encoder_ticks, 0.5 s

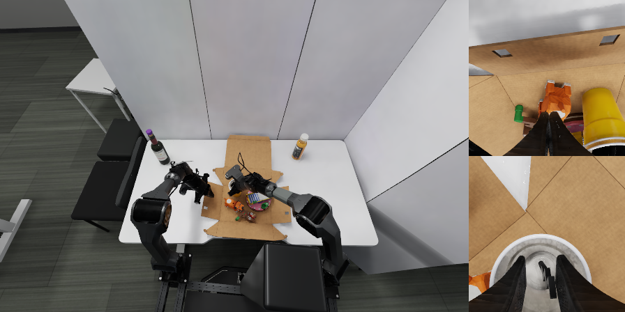R joints 49 121 -85 -2 29 2, 353 68 91, 34 36 -87, 72 -69 -1, 23. L joints -5 101 -60 -34 60 -63, 290 179 110, -10 -48 -87, 98 -20 0, 0. Camera -83 47 1022, 55 3 -84, 3 -100 -1
2601,3426,1086,2022,2378,2075,23,1991,3197,1369,1658,2735,1332,0

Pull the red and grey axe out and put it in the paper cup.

2625,3332,1104,2077,2428,2058,24,1991,3197,1369,1657,2735,1332,0
